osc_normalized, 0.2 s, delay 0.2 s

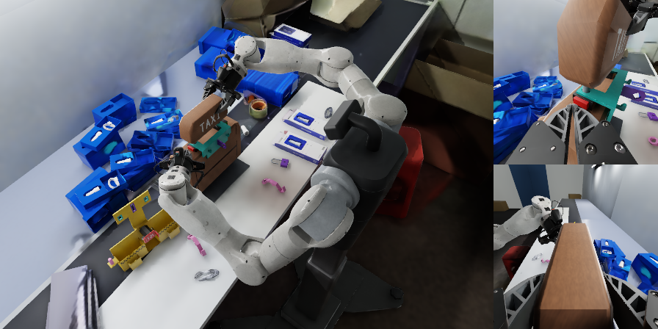R 540 -43 339, 5 90 -44, 100 -6 1, 60. L 540 107 249, 50 -79 -35, -85 -53 0, 0. Camera -124 705 1227, 36 -53 -77, -83 -56 0

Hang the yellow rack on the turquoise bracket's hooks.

[0.001, -0.001, -0.009, 0.000, 0.000, 0.000, 0.36, 0.002, 0.007, 0.001, 0.000, 0.000, 0.000, 1.00]
